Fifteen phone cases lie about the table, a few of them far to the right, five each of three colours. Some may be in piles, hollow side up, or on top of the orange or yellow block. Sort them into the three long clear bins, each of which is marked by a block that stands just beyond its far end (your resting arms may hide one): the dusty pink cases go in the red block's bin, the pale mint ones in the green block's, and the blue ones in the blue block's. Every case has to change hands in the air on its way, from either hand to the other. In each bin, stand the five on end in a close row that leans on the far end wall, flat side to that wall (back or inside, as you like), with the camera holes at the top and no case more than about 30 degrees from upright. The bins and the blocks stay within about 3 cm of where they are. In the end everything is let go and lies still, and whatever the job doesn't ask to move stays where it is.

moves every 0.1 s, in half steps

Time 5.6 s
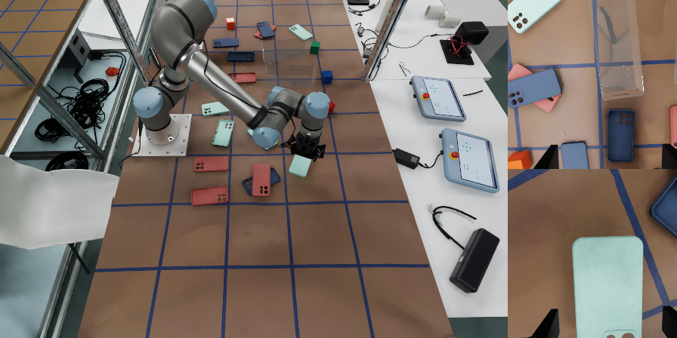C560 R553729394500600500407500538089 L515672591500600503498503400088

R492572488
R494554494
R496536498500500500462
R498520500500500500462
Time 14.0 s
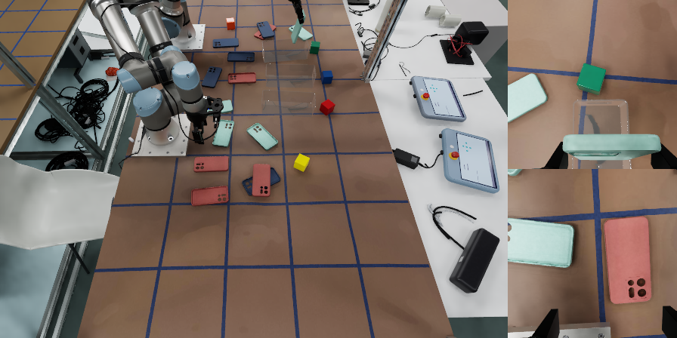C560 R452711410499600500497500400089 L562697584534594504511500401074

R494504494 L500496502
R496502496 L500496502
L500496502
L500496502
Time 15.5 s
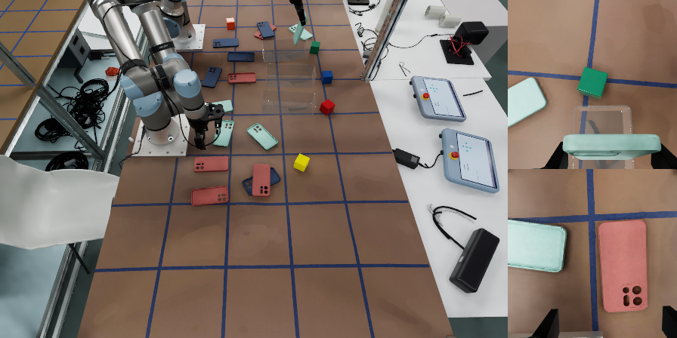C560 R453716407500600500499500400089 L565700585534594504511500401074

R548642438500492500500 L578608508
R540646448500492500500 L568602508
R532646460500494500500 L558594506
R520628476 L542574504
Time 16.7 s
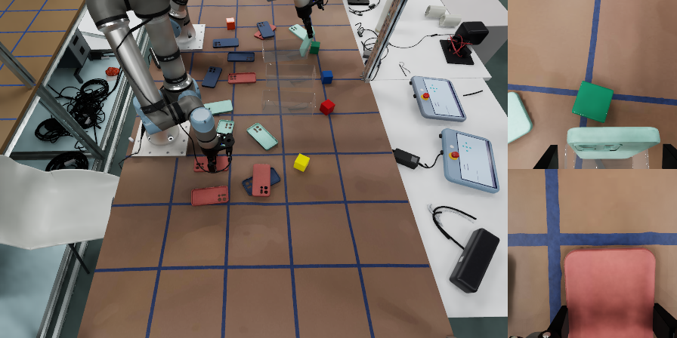C560 R459748399500600501504501400073 L577718586534594504512500401089

R500468500500500500478 L450418492500498502500
R500426500500500500478 L424394468498484512500
R502386498500500500478 L404378445496468520500
R516348520500510502490 L392384413492446534500
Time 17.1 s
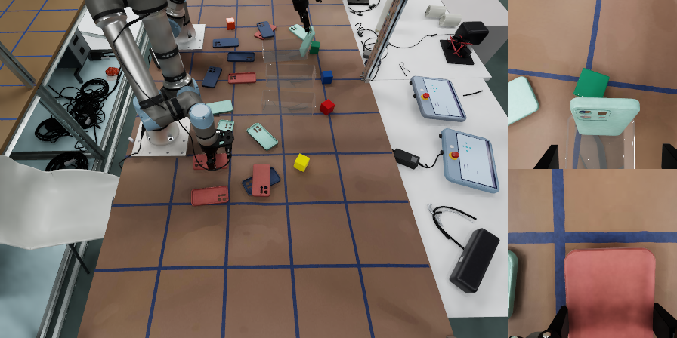C560 R459741399500600501503501400073 L569707583529596505517500402088

R528324544500520504490 L387392389486428544500
R556338590500542510490 L385404371480416550500
R579362628500560514490 L383412361474408554500
R597392657502574516490 L383416353468404552500
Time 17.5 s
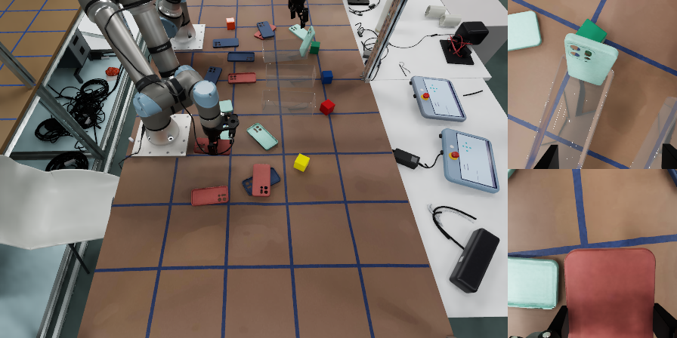C560 R465722407496600502489501401073 L556694569509600503548498412088

R609416677502582518490 L383422349462402552500
R617432687504588518490 L385424347456402548500
R621442693506590520490 L387424345452402544500
R623446697508592518490 L389424343448402538500
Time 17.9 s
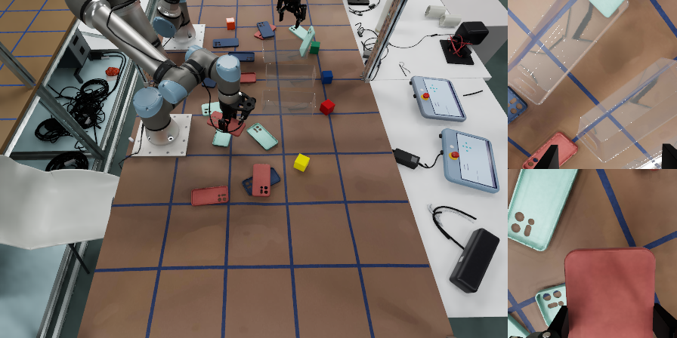C560 R479713429490599506455501411073 L542686551491598485580498439088

R625448699510592518490 L391424341444402532500
R625450699512592516490 L393436341442406526500
R625450699514592516490 L399446339442408520500
R625450699516592514490 L413466352448422514500
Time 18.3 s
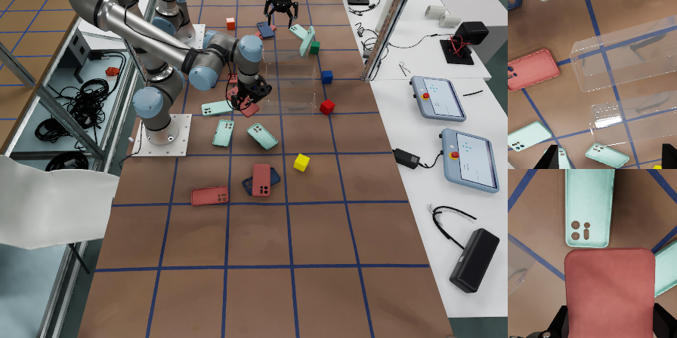C560 R494707452488598515424501435073 L529678531492591459597498476088

R625450699518592512490 L425486364456434510500
R625450697518592510490 L445502394468454506500
R623450695518590508490 L464514420478470504500
R613454675518582506490 L478514450486482502500
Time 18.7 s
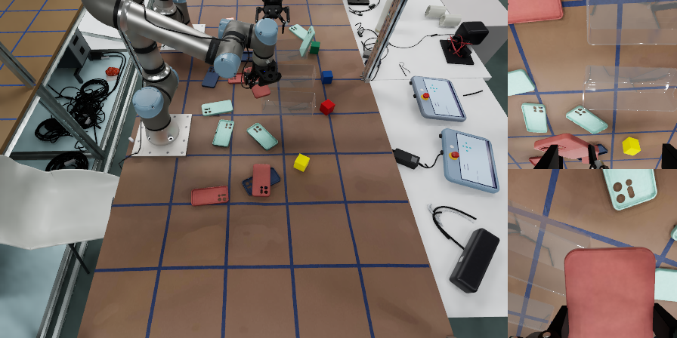C560 R509702476492596526405501468073 L523677518500583445600499499088

R601458657516572504490 L488510470492490502500
R579468624514556504490 L494506484496494500500
R559476594510542502490 L496504490
R538484560506528502490 L498502494
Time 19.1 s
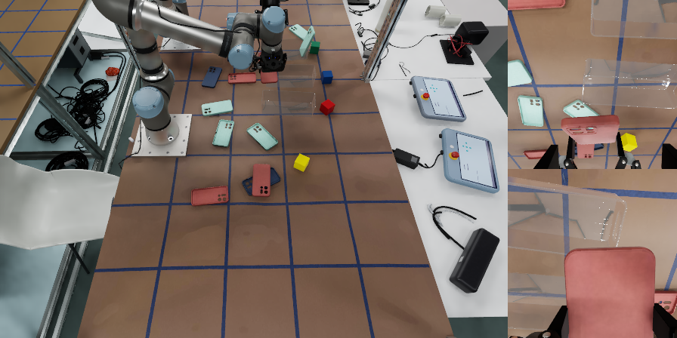C560 R519698490497594533400500491073 L522678515501582443600500502088

R524490536504516500490 L498500496
R514494520502508500490
R508496510
R504496506
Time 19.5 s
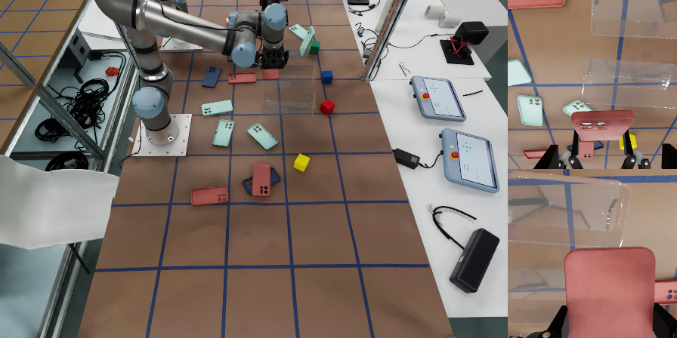C560 R521697495499594534400500498072 L521678515502582443600500502088

R502498504
R502498502
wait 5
L500510494
L500520488
L500544472
L500566458
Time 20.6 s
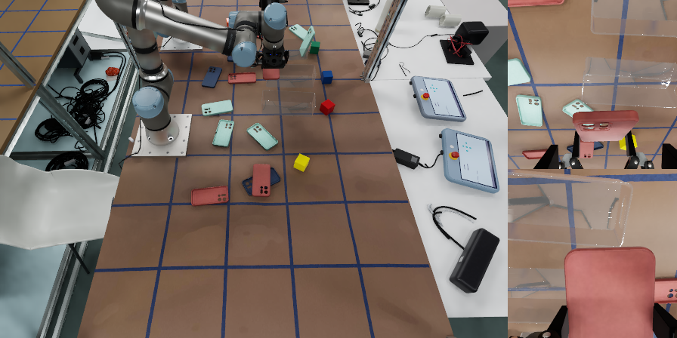C560 R522697495500594535400500498072 L521679514502582443600499502088

L500574452
L500576450502500502500
L500564458
L500552468
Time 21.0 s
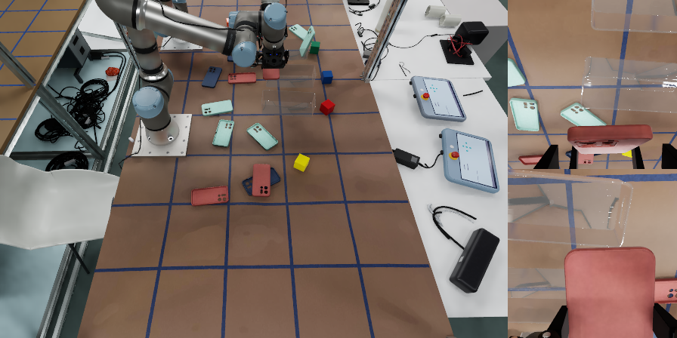C560 R522697495500594535400500498072 L521688508502582443600499502088

L500536478500500502462
L500522488500500502462
L500514494500500502462
L500508496
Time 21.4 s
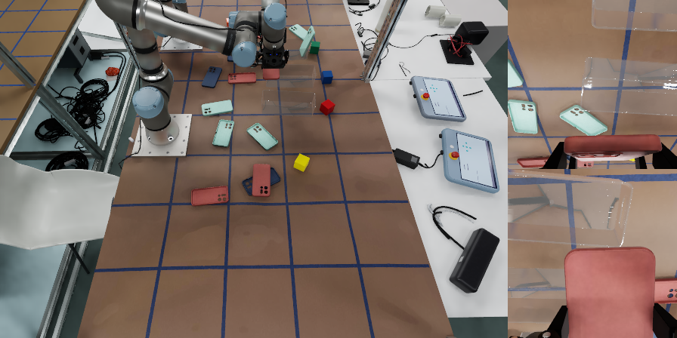C560 R522697495499594534400500498072 L521691506502582443600500502074

R500500500500500500517 L500506498500500500474
R500498502500500500517 L500506498500502500477
R500484496500500500517 L502506512500502500477
R500470490500500500517 L504508524500502500477
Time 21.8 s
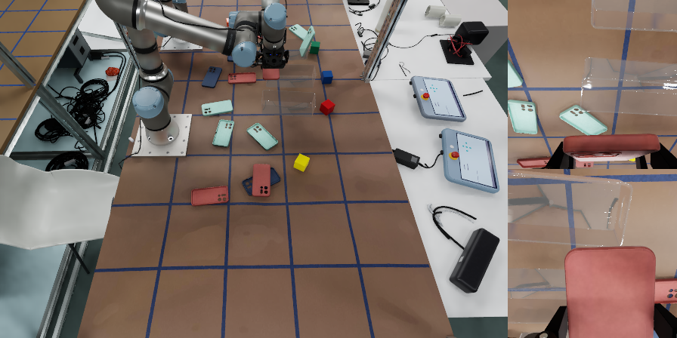C560 R521697495499594534400500498076 L521691506502582443600500502073

R482442474498488500513 L520512546508516500490
R466418458496474498500 L538514564518530500490
R420454454488442496500 L560512534534560496490
R380498457484414494500 L576514498550586492490
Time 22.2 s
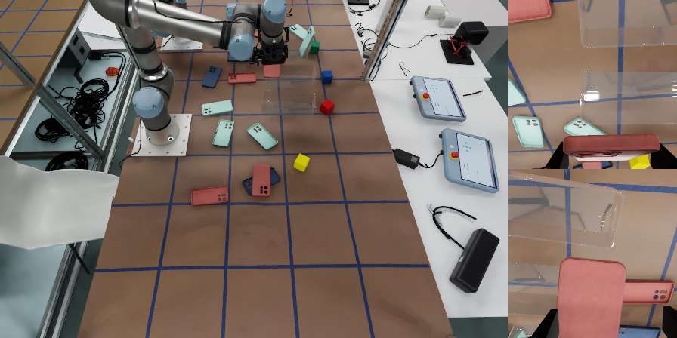C560 R517690491496595532401500487089 L525693511496586449600499490073

R348544463480390492500 L586514458558606484490
R328580467478376490500 L590514430564618476490
R318598471478368488500 L594512413564624468490
R314608473478366484500 L595512403560626460490
